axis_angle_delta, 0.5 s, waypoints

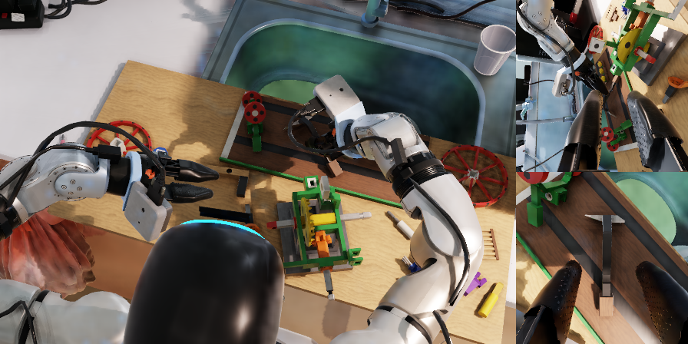R 405 -78 86, 45 42 -79, 68 -73 0, 49. L 230 72 203, 26 -87 -42, -46 27 -84, 23. Camera -90 -50 860, 47 8 -88, 16 -99 0

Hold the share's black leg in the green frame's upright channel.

right position: 0.1 0.2 0.4; rotation: 0.26 -0.89 0.38 1.1; gripper: 5.0
left position: 0.0 0.0 0.0; rotation: 0.11 -0.87 -0.47 0.1; gripper: 2.3
